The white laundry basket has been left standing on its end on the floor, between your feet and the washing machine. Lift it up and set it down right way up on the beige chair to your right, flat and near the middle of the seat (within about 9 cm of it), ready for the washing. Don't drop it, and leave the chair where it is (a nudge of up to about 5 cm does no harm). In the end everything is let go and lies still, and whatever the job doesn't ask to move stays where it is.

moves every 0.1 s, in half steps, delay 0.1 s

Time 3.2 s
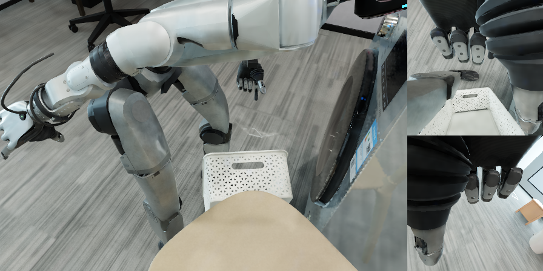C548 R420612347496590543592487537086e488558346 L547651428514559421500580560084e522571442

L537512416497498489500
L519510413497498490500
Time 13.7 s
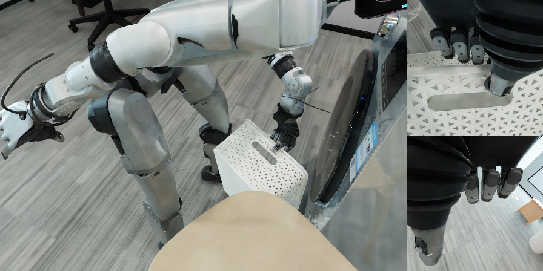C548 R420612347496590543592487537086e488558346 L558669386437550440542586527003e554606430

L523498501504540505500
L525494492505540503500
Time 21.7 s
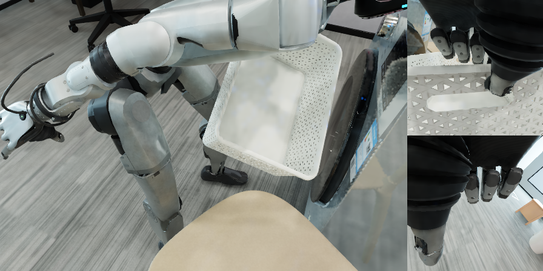C548 R420612347496590543592487537086e488558346 L564598434446582519474505404003e572534444

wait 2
L499490496495506489500
L496480495491512478500
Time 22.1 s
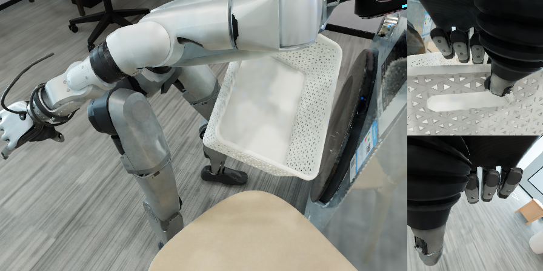C548 R420612347496590543592487537086e488558346 L564597434447583519474505404003e571533444

L493474492489516470500
L489476491489520472500
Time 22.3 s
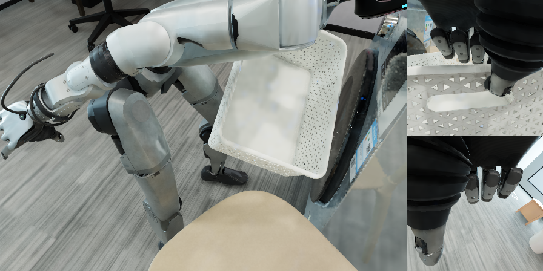C548 R420612347496590543592487537086e488558346 L564595433455588517473505404003e567531444

L488480489487520472500
L491484484487518471500
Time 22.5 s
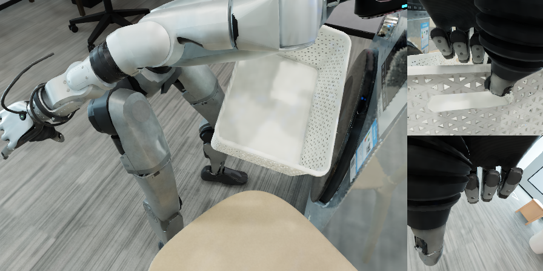C548 R420612347496590543592487537086e488558346 L563593432464592516469504405003e561529443

L489494476483516472500
L486502473479514473500
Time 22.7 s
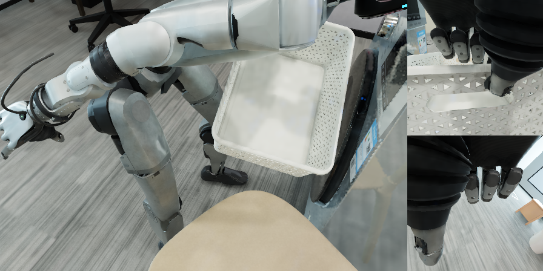C548 R420612347496590543592487537086e488558346 L563592431473595514466504406003e556528442

L472518463475508478500e457508503
L460530458472500483500e458516506
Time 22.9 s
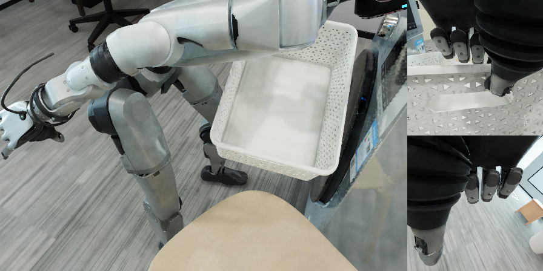C548 R420612347496590543592487537086e488558346 L561592428481598508463501407003e551528442

L454542451472496492500
L455548447472494496500
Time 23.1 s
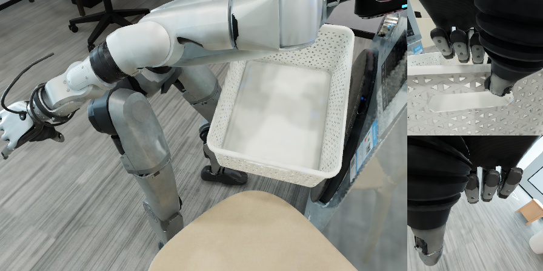C548 R420612347496590543592487537086e488558346 L558595425486599500464495407003e547530443

L456550444475494501500
L457550442476492505500
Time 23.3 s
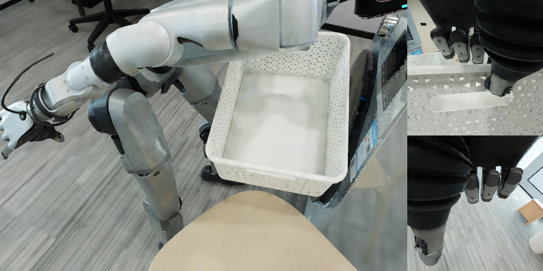C548 R420612347496590543592487537086e488558346 L556598421488599494466490407003e544533445

L461548439477494507500
L462546436478494509500e509556529
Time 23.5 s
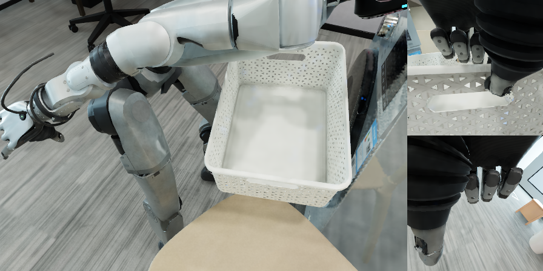C548 R420612347496590543592487537086e488558346 L553602417488598487469484406003e542538448

L463542432480494510500e514558527
L462538430483492512500
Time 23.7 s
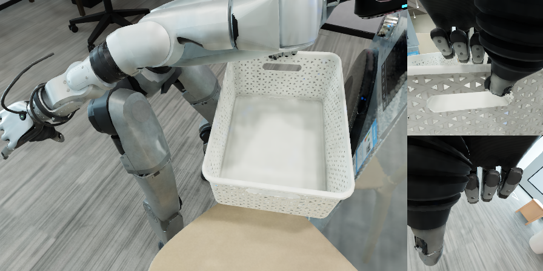C548 R420612347496590543592487537086e488558346 L550608411486597479471476407003e542545451

L461534426483492512500
L458528425484494515500
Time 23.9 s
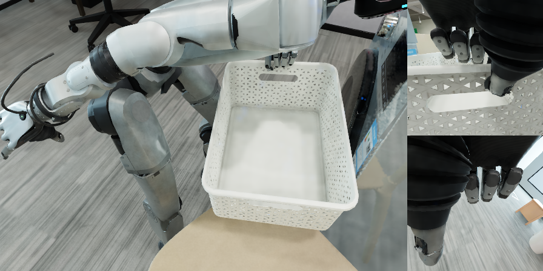C548 R420612347496590543592487537086e488558346 L548611407485596476474473407003e543549453

L456522424486496517500
L455518422489498518500
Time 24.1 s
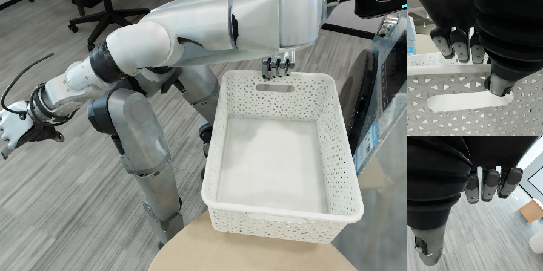C548 R420612347496590543592487537086e488558346 L545616399484594471477468408003e543558454

L457512421490498516500e515572500
L456504417490500516500e515576493
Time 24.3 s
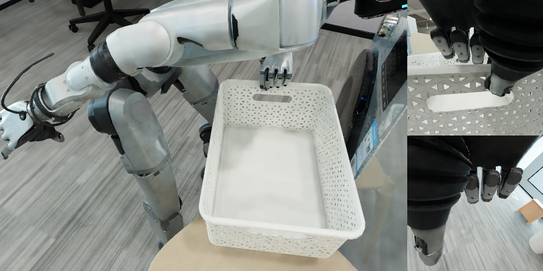C548 R420612347496590543592487537086e488558346 L544618394482594470479466408003e543563454

L460498416492500515500
L465496412493500512500
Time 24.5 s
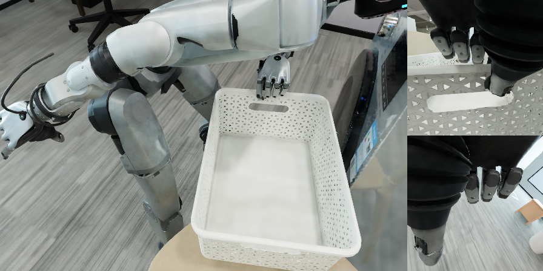C548 R420612347496590543592487537086e488558346 L541621386480593468480464409003e544572453

L468490414493506512500
L464486415493510511500
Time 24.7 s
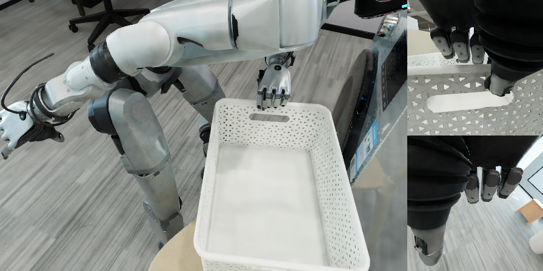C548 R420612347496590543592487537086e488558346 L540622379481593467481464409003e544581450

L466486416495512510500
L469490418496512507500
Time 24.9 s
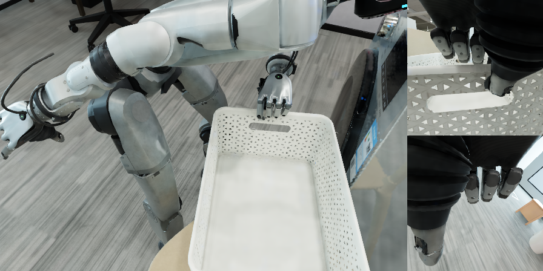C548 R420612347496590543592487537086e488558346 L540623371480592467479463409003e543589446

L474492420498514507500
L476492422499516504500
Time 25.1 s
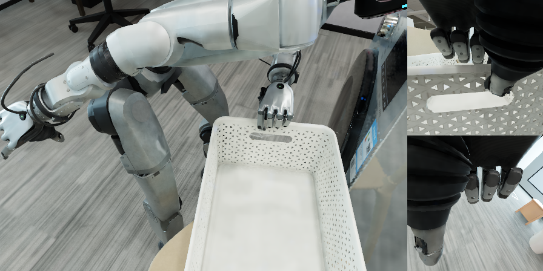C548 R420612347496590543592487537086e488558346 L539624364480592468478464410003e543597439

L483494424501518504500
L488494426501518504500
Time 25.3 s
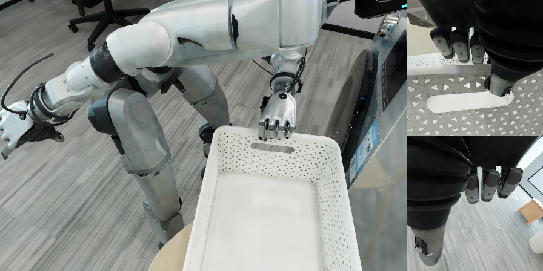C548 R420612347496590543592487537086e488558346 L539625357479593470475465410003e543603431

L485492452500516506500
L488494460500514506500
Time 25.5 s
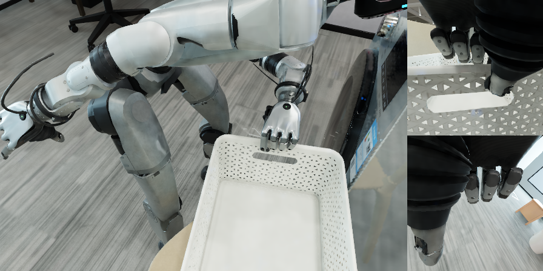C548 R420612347496590543592487537086e488558346 L540626351478594472471467410003e545608424

L493496462499512502500
L496494459499512502500
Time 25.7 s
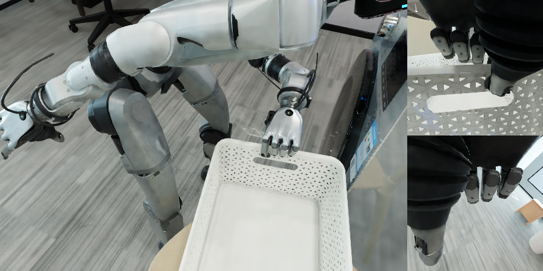C548 R420612347496590543592487537086e488558346 L540627348477594475469469410003e547609420

L493488471497508503500
L490494482497506503500
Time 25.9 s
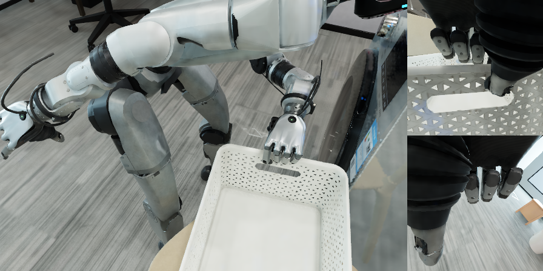C548 R420612347496590543592487537086e488558346 L541628345477594477467470411003e548611416

L490502488496504501500
L493506490496504499500
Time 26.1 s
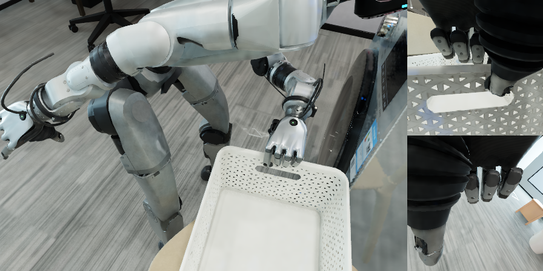C548 R420612347496590543592487537086e488558346 L541628344475594477467470411003e549611415

L497506489
L498508492
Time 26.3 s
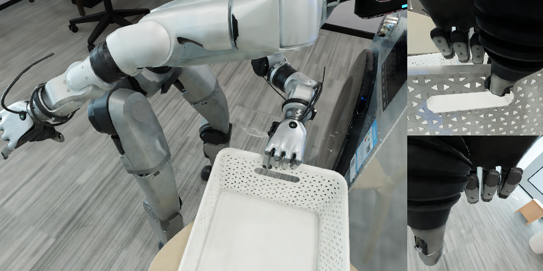C548 R420612347496590543592487537086e488558346 L541629343474594476467468411003e549611414

L496510495
L497512497
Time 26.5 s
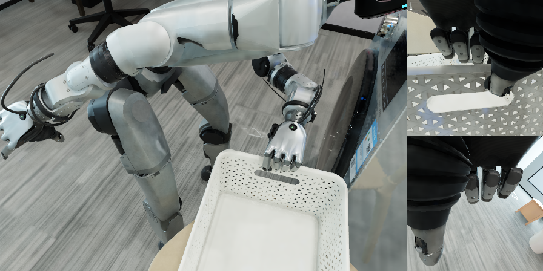C548 R420612347496590543592487537086e488558346 L540630342474593476466468412003e550611414

L498508499
L496506501
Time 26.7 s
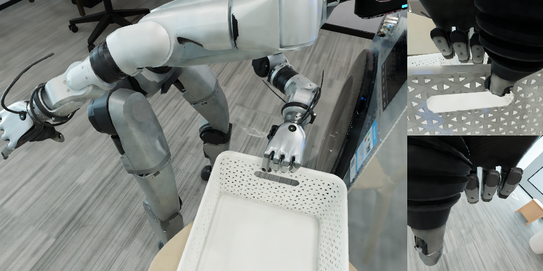C548 R420612347496590543592487537086e488558346 L540631342474593474466467412003e550611414

L497504503
L497504503
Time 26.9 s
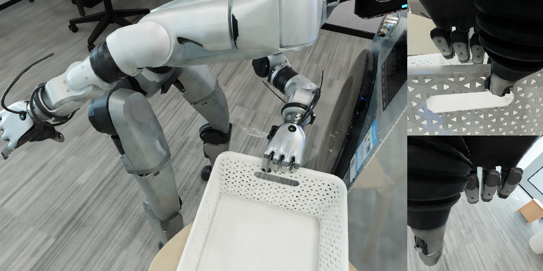C548 R420612347496590543592487537086e488558346 L540631342474593474465466412003e550611414

L497504503
L497504503
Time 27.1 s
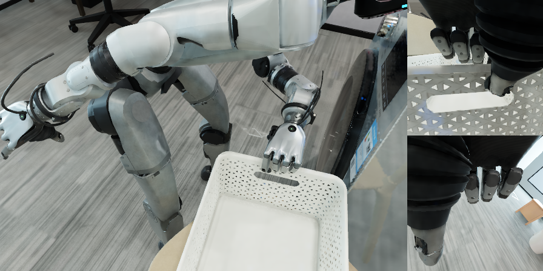C548 R420612347496590543592487537086e488558346 L540631342474593474466466412003e550611414

L497504503
L497504503
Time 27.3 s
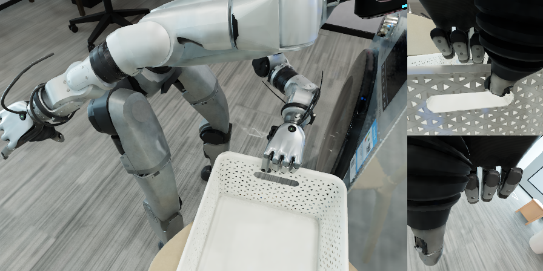C548 R420612347496590543592487537086e488558346 L540631342474593474466466412003e550611414

L499504504
hold
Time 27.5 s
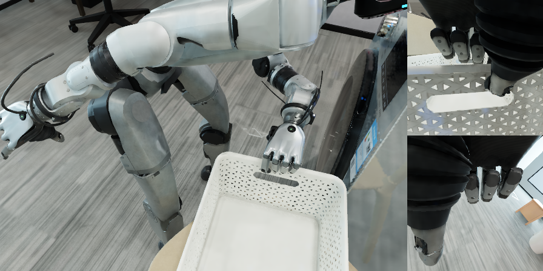C548 R420612347496590543592487537086e488558346 L540631342474593474466466412003e550611414

hold
hold
